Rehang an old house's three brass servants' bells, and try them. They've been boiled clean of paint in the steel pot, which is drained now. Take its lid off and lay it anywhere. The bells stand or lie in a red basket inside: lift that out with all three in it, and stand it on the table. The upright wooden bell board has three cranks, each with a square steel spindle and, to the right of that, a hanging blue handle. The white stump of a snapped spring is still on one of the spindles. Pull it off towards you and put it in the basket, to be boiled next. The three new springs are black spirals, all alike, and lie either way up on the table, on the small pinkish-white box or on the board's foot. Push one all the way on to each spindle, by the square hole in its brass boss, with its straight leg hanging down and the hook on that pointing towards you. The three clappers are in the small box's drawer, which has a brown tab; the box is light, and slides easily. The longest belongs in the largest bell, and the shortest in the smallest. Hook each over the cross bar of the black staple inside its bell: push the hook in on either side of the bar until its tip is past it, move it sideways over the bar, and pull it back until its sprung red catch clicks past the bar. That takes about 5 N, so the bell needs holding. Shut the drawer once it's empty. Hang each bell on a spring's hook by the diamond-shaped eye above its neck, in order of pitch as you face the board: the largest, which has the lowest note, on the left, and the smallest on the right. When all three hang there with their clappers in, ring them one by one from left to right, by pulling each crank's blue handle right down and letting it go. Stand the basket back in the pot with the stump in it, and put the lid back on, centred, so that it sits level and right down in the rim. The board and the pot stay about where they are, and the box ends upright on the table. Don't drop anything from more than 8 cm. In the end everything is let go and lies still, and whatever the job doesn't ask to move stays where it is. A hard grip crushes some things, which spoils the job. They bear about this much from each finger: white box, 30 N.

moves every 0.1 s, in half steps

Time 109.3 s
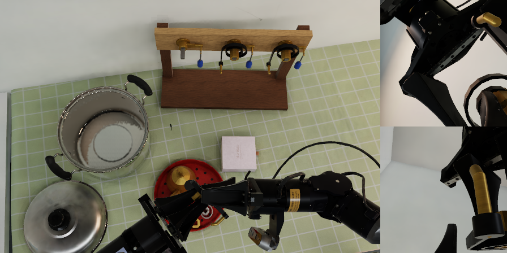C570 R504658276400495500505403475074 L504659275581500559450553568020

hold
hold
hold
hold
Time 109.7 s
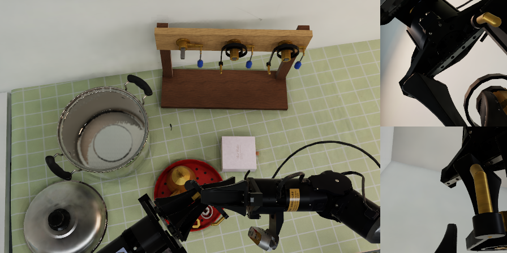C570 R504658276400495500505404474074 L504659275581500559450553568020

hold
hold
hold
hold
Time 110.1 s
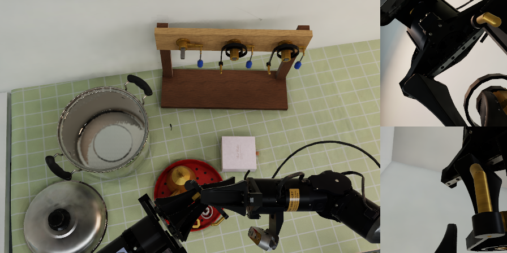C570 R504658276400495500505404474074 L504660275581500559450553568020

R522502501
R546504503
R562500505498506502500
R569494500495510503500
